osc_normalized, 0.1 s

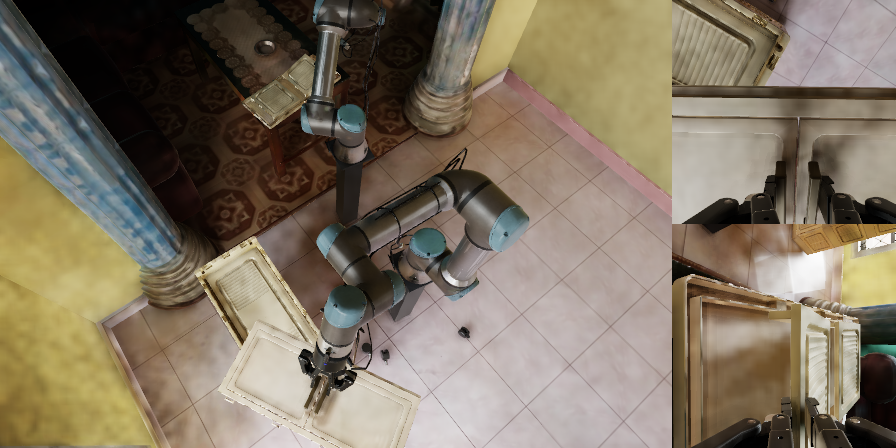R -91 -879 576, 77 28 -57, 54 19 82, 15. L 518 599 1076, 32 28 -91, -66 75 0, 37. Camera 540 727 2162, -19 -41 -89, -91 42 0

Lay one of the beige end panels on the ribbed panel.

[0.022, 0.007, 0.086, 0.017, -0.040, 0.000, 1.00, 0.000, 0.000, 0.000, 0.000, 0.000, 0.000, 1.00]
